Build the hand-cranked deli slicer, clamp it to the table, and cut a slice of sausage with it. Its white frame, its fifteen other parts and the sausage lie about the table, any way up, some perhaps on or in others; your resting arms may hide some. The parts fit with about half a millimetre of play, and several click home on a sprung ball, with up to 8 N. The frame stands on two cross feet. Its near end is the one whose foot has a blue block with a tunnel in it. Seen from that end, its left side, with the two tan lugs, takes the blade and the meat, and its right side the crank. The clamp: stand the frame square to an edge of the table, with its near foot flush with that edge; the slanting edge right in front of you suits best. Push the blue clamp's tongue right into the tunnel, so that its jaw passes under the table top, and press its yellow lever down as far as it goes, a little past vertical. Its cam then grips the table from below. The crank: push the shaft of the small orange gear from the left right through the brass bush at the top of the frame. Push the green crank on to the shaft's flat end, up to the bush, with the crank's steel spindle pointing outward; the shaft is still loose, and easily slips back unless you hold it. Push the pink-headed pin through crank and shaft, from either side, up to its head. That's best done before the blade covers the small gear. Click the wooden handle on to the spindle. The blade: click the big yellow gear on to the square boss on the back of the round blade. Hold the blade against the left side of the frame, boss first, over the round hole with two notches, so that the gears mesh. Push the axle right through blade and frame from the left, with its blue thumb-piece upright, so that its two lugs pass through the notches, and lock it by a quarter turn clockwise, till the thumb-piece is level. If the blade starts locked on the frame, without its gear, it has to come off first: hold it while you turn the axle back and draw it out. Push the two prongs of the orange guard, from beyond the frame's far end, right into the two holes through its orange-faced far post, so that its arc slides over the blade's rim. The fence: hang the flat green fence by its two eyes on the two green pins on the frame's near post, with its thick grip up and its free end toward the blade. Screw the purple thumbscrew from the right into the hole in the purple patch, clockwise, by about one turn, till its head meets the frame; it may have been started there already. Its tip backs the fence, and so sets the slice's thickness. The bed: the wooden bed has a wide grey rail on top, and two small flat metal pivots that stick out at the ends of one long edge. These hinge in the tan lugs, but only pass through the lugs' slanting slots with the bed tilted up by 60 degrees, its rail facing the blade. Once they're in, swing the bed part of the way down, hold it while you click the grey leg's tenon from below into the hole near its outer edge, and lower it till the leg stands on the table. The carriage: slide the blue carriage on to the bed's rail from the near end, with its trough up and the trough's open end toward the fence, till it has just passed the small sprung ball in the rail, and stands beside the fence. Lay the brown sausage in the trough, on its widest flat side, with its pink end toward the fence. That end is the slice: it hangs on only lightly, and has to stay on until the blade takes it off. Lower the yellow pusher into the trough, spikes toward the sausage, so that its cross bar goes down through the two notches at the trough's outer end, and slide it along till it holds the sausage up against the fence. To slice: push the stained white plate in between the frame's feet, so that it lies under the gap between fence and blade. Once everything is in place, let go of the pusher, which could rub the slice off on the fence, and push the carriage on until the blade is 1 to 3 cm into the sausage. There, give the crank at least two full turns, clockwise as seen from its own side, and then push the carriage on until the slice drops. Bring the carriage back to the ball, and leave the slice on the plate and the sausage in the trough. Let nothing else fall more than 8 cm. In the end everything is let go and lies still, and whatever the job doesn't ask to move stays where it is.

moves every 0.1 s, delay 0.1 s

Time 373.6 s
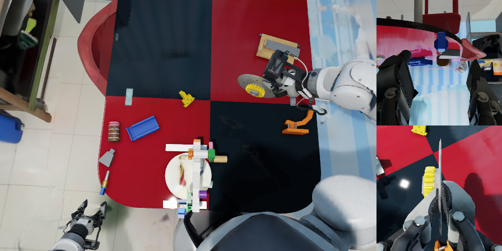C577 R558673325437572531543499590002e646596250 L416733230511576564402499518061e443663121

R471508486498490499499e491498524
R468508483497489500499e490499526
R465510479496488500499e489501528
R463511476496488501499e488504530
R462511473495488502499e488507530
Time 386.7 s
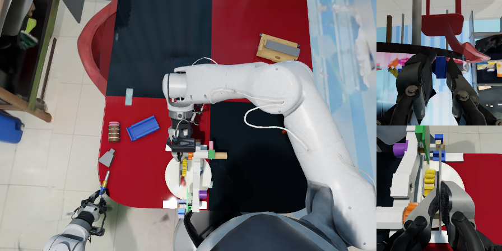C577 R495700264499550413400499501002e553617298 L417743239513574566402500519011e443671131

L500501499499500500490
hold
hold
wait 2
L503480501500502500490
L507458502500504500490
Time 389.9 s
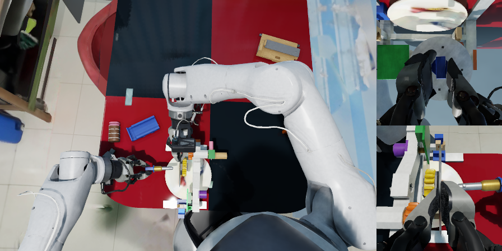C577 R495700264499550413400499501002e553617298 L468712260570572504495499600011e427624192

L508496504500505499490e512485520
L505497503500505501490
L503497502
L502498501
L501499501e504493506
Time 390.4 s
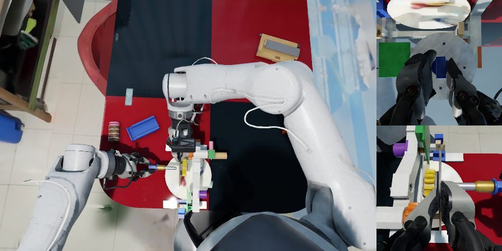C577 R495700264499550413400499501002e553617298 L470712261570571500501499600011e430621197

L501499501e504494506
hold
L501498501
L501498501
L501498501
L501498501
L501498500
L501498500
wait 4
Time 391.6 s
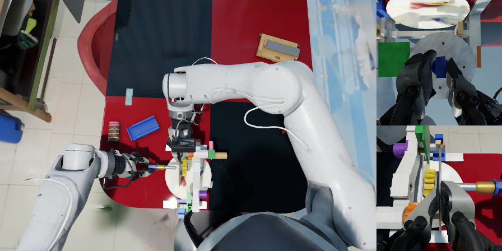C577 R495700264499550413400499501002e553616298 L470711261570571500501498600011e431619198

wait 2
R501498500
R501496499
R503496499
R505498499
R506499500e499493498
R506499500e497492497
R506500500
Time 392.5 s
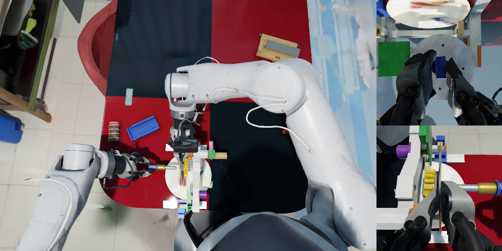C577 R497699264499550413400499501002e553614298 L470711261570571500501498600011e431619198

R505500499
R506500499
R506499500
R506499500
R506499500
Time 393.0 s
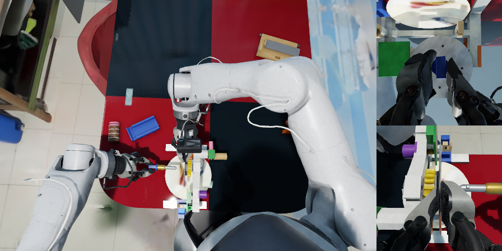C577 R499699264499550413400499500002e554613298 L470711261570571500501498600011e431619198

R504500500e498496498
R500500500
R500500500500500500499
hold
hold
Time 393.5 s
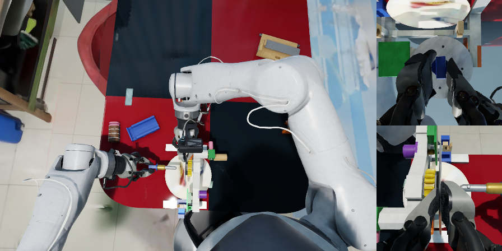C577 R499699264498550413400498501002e554612298 L470711261570571500501498600011e431619198

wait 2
L503500500
L506500501
L508499501
L508499501e507487508
L508499501501500500490e509485510
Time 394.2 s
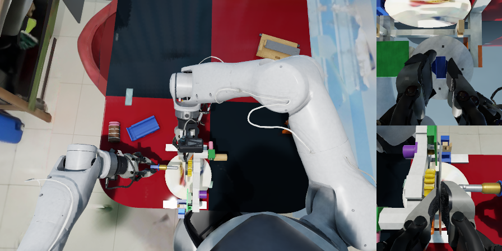C577 R499699264498550413400498501002e554612298 L473711261571570501500498600011e431618199

L505501499
L506501499
L508501500501499500490
L508500501e507491507
L508499500e509489509
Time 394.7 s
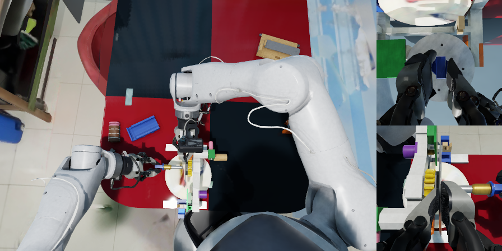C577 R499699264498550413400498501002e554612298 L477711262571570503499497600011e433615201

L503501499
L503502499
L504501500
L505501500e507494507
L505500501e509493508
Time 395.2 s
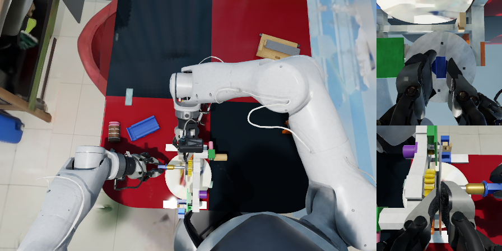C577 R499699264498550413400498501002e554612298 L479711261571570503499497600011e435612203

L504501499
L505501499
L505501500
L505500500
L506500500e507495506
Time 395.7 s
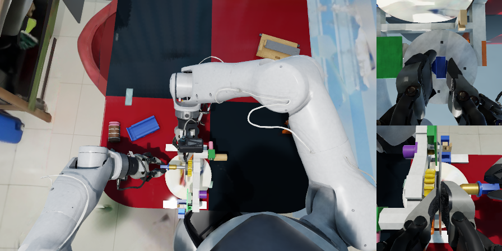C577 R499699264498550413400498501002e554611298 L480711261570571503499497600011e438610205

L508501500e508495507
L508502499
L504501500
L504501500
L505501500
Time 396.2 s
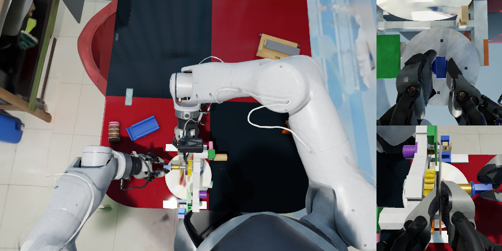C577 R499699264498550413400498501002e554611298 L483711261571571502499497600011e440608207

L506501500
L506501500e507496505
L506501500e508495506
L505501499
L504501500
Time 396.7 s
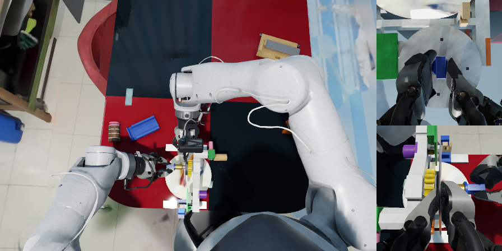C577 R499699264498550413400498501002e554611298 L486711261571571502499497600011e441607208

L505501500
L506500500
L507500500
L507500500
L508501500
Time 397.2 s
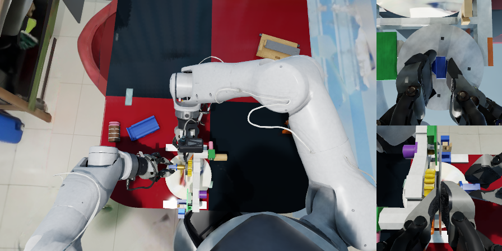C577 R499699264498550413400498501002e554611298 L488711261570571502499497600011e442606208

L508500500
L509500500
L500500500
L500500500500500500490
hold
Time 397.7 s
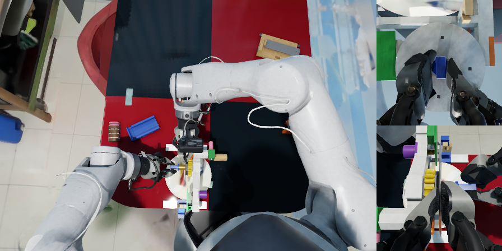C577 R499699264498550413400498501002e554611298 L489711261570571502499497600011e442606209

hold
L502500500
L504500500
L506500500
L509501500
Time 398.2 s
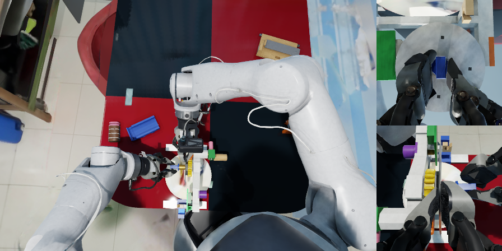C577 R499699264498550413400498501002e554611298 L489711261569572503499497600011e442605208

L510501499
L500500500500500500490
L500500500
hold
hold
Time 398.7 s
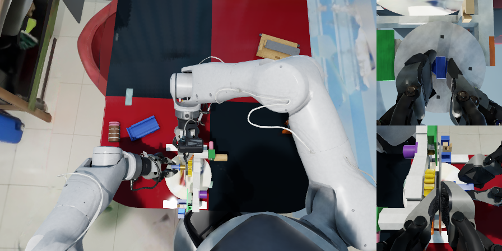C577 R499699264498550413400498501002e554612298 L490711261569572503499497600011e443605209

L499501500
L500501500500501499490
L503501500
L505501500
L507501500
L508501499
L505501499
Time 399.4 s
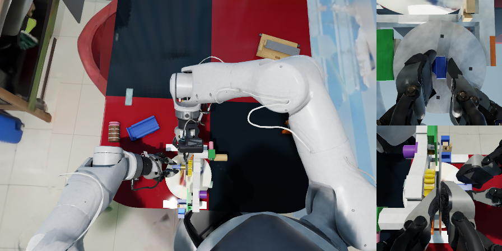C577 R499699264498550413400498501002e554612298 L491711261570571503499497600011e443605209

L503501499
L502501499
L502501499
L502501499
L502501499
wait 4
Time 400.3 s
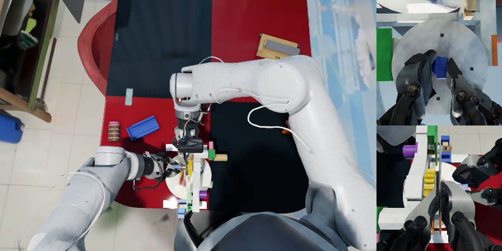C577 R499699264498550413400498501002e554612298 L492711261570571503499497600011e443605209

R500500500500500500514
R500500500500500500514
R500501500500500500511
hold
hold
hold
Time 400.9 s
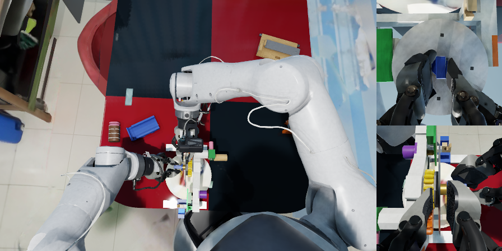C577 R499699264498549413400498501015e554612298 L492711261570571502499497600011e443605209

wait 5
R501493512
R501486524
R500484532
R500484532
R500491520
R498496507
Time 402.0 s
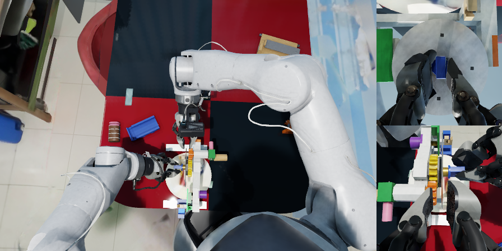C577 R500692275499550413400498500015e555612299 L492711261570571502499497600011e443605209

Re498498499
Re495495497
Re494494496
L502500500
L505500500
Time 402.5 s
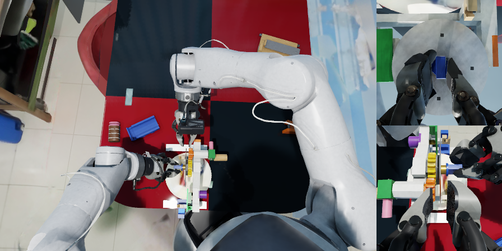C577 R500692276498550413400498501015e558613300 L492711261570571502499497600011e443605209

L507499500
L507499501
L509499501
Re497497498 L510499501
Re496496498 L508498501
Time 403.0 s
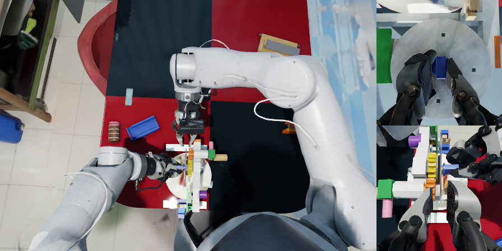C577 R500692276498550413400498501015e558614300 L494711261569572502499498600011e444605209

L500500500500500500490
L500500500
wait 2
L500500501508500500490
L500500501515500500490
L500499500518500499490
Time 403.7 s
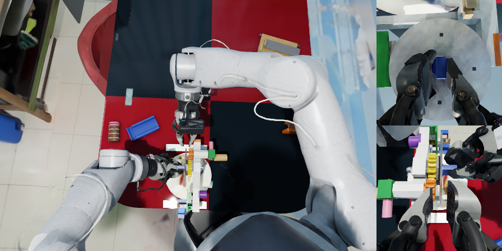C577 R500692276498550413400498501015e558614300 L494712261569571510500486599011e442604207

L501499500518500499490
L501499500517499499490
L501499500517499499490
L500499500518500499490e483510483
L500499500518500499490e483513483
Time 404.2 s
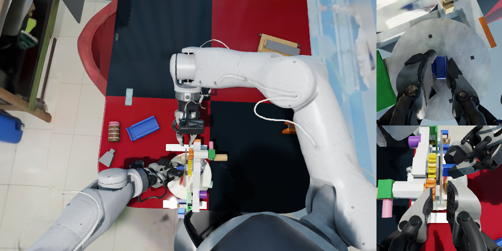C577 R500692276498550413400498501015e558614300 L495711262570564533500454589011e435605200

L501500500517499498490
L501500500517499498490
L500500500517500499490
L500500500517500499490
L500500500518499499490
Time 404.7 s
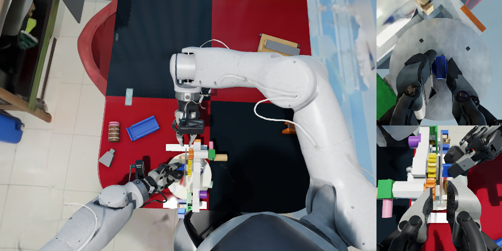C577 R500692276498550413400498501015e558614300 L495711262570549552500428569011e429612195

L500500500518499499490
L500500500517500499490
L500500500517500499490e493524491
L500500500517500499490e492528488
L500500500518500499490
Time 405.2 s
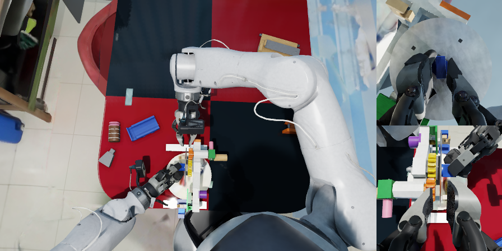C577 R500692276498550413400498501015e558614300 L495711262571529565499409542011e427623192

L500500500518500499490
L500500500517500499490e496533486
L500500500518500499490e496536481
L500500500518499498490
L500500500518499499490
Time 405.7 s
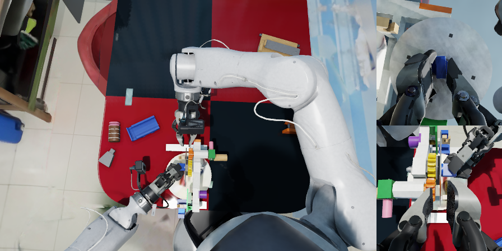C577 R500692276498550413400498501015e558614300 L495711262571505571498400509011e426638185

L500500501518500499490e502549463
L500501500510500498490e502534472
hold
hold
hold
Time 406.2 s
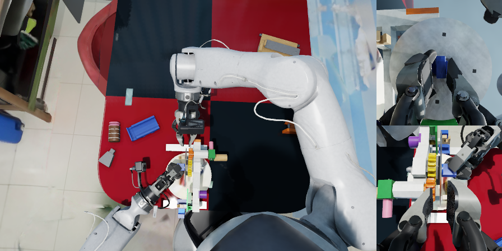C577 R500692276498550413400498501015e558614300 L495710262571493570497400494011e427650177

L500501500500500501516
L500501500500500501516
L500500500500500500512
L498499501
L498499501
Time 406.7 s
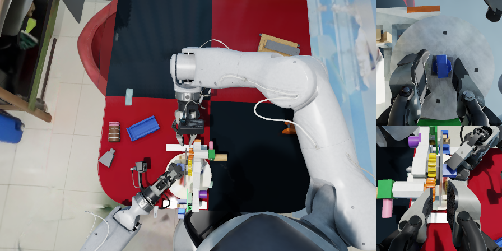C577 R500692276498550413400498501015e559614301 L495711262571494570497400494025e426650177

L498499501
L498499501
L498499501
L498499501
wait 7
R502501502501505499500 L488501491499499500500
R504501504502510497500 L477502481498498500500
R506499506502512497500 L472505476497498500500e492501463
R503497504501507499500e505487499 L484503484e496506469
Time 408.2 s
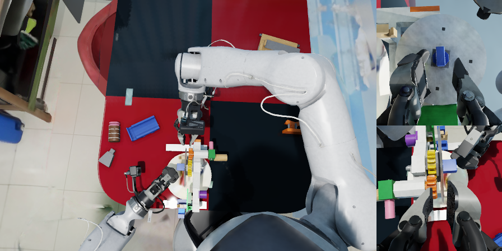C577 R501693277491552415401501511015e563612302 L489711258570495571498400495025e425649172

R504498504501509498508e507483498 L483504495493494498500
R507502507503514494508 L480505499487490498500
R510501509503518494508 L477505501485488498506e495492472
R510500510503518495500 L480504503486489498506e497494473
R511499509503518495500e513472492 L481502504486488497508
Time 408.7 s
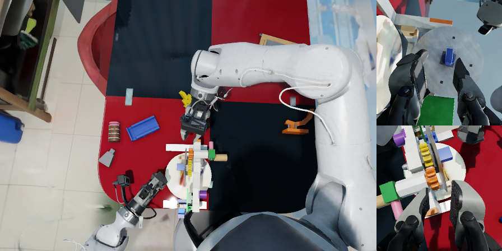C577 R503693281472557422408507538026e572604301 L477714256558510581494401516030e422646158

R511499509503518495500e507468489 L481504504486488497505
R515500510504517493500 L481503504486489497506
R514498510503517494500 L481504504485489498500
R515497511502518496500 L481503505486489498505
R517496512502518496500 L481503505486489498500
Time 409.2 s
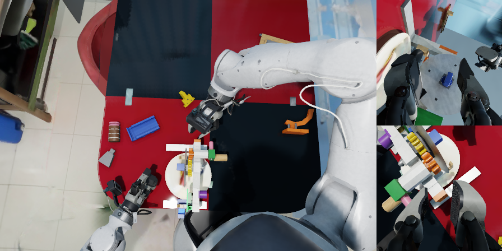C577 R508693287454563438426512566026e580592297 L466718258540531586483410540039e420641152

R522493513502519495500e516474484 L481503505486489498505
R524490515502519496500e517473482 L482502505486489498500
R528488516502518496506 L481503505486489498506
R529487517502518497506 L481502506486489498500e499497498
R530486518502519497505 L481503506486489499505e500498500
